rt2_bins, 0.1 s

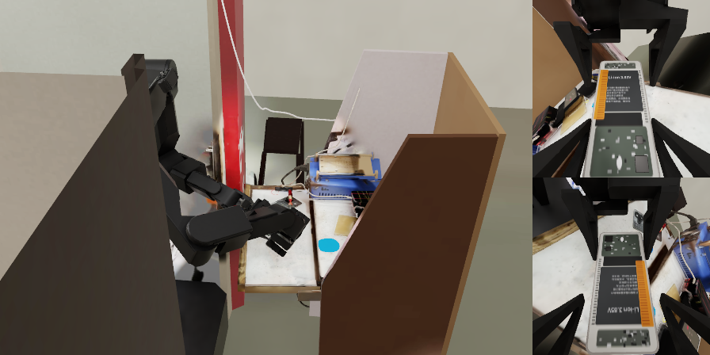R 458 -117 131, -13 68 -72, 53 66 53, 96. L 412 -66 111, 85 -48 -23, -52 -67 -53, 72. Camera 533 -1490 1285, -8 82 -56, 100 10 0

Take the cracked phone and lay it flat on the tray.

0 129 128 129 128 128 129 114 128 128 128 128 128 128 173
